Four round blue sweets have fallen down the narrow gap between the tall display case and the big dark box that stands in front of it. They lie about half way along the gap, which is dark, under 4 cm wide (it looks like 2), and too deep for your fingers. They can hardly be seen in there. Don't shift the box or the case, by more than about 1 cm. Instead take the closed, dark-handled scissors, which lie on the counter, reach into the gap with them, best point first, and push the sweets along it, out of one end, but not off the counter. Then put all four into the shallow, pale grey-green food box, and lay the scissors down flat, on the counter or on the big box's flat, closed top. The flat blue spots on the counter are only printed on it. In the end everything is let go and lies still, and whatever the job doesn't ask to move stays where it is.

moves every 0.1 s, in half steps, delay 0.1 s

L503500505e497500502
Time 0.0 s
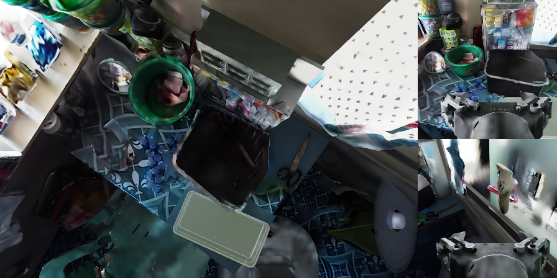C584 R670677189467557575592503538102e669641047 L440675189529558576593503462102e446643047

L513498518503504501500e487496510
L531496538504510500500e472494523
L550496554506514499500e459490537
L562496568509516499500e450486550
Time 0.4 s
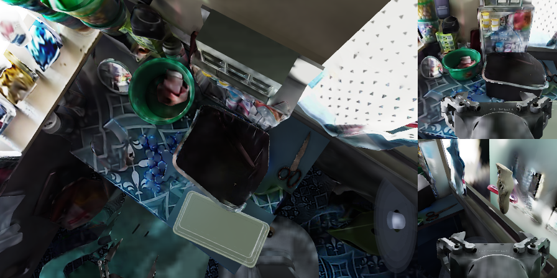C584 R670677189467557575592503538102e669641047 L444674194532556576591504459102e442642051

L580494579511520498500e443482561
L600494585511522496500e436478576
L617496587510524494500e435476591
L631500583509524492500e435472604
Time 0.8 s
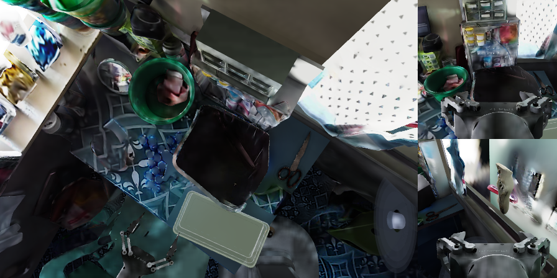C584 R670677189467557575592503538102e669641047 L461672211544549576585506447102e430638065

L644502578508522491500e440468616
L656510569506522490500e447464628
L663518558502522487500e455462639
L665526546497518488500e469462647
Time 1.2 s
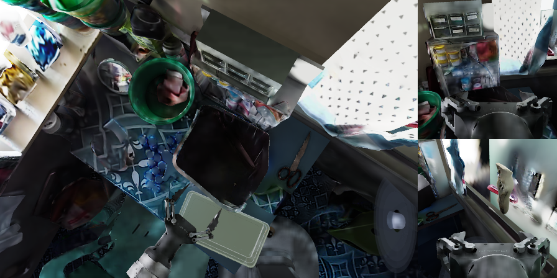C584 R670677189467557575592503538102e669641047 L491672228558540571576504435102e418632089

L660538533494514490500e483460651
L658548517491512489500e497458654
L648562505488508491500e514462656
L634576492484504496500e529460654
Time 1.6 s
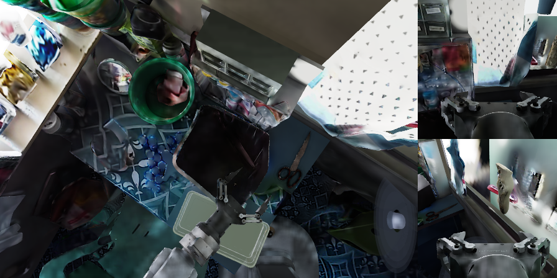C584 R670677189467557575592503538102e669641047 L523679235567537564570495429102e416624121

L618584480482502501500e543460651
L601592472481500507500e557464643
L581600465481498511500e567466632
L562602460482496513500e577470622
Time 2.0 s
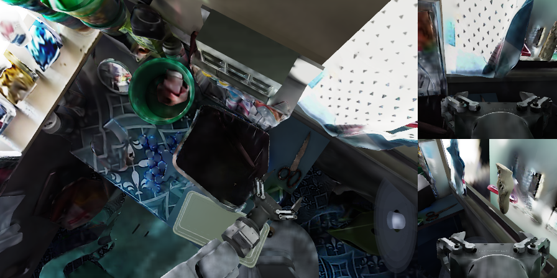C584 R670677189467557575592503538102e669641047 L546696232566546559571487430102e425616151

L541604455484494516500e582474610
L523600456486492520500e586478596
L509592456487492521500e585480583
L498580460491494521500e581484569
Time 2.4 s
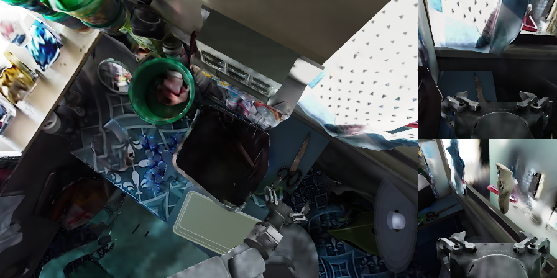C584 R670677189467557575592503538102e669641047 L554716225557559557576489436102e441611172

L487568466493494520500e574486556
L481558472495494519500e564490544
L483544478497496515500e554492533
L486532483497496511500e539496524
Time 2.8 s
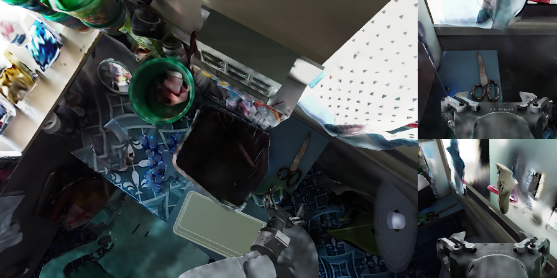C584 R670677189467557575592503538102e669641047 L551728219545568557580497440102e455608183

L489520488497498506500e523498512
L496508493e509500504
L498504497
hold
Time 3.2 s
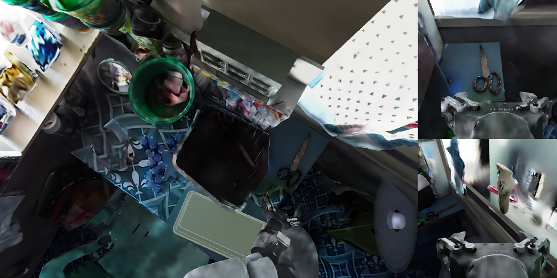C584 R670677189467557575592503538102e669641047 L549732218542571557581500441102e460607186

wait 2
L507522519500502500491
L511544540500502500491
L509540543501500502493
L509540543
